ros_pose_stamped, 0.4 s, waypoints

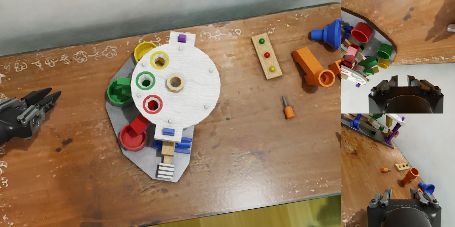R 472 -358 65, 70 57 -43, 70 -40 60, 44. L 520 232 131, 66 -48 -58, 38 88 -29, 22. Camera 308 -7 864, 23 2 -97, 0 -100 -2
right_pose: {position: {x: 0.4719, y: -0.3580, z: 0.0649}, orientation: {x: 0.644, y: 0.550, z: 0.532, w: 0.011}}
right_gripper: {position: 0.0437}
left_pose: {position: {x: 0.5199, y: 0.2316, z: 0.1307}, orientation: {x: 0.114, y: 0.881, z: -0.218, w: 0.403}}
left_gripper: {position: 0.0224}

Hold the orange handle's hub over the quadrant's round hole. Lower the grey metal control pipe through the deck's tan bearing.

right_pose: {position: {x: 0.4657, y: -0.3773, z: 0.0571}, orientation: {x: 0.734, y: 0.432, z: 0.523, w: -0.030}}
right_gripper: {position: 0.0448}
left_pose: {position: {x: 0.5190, y: 0.2580, z: 0.1256}, orientation: {x: 0.260, y: 0.860, z: -0.207, w: 0.387}}
left_gripper: {position: 0.0218}
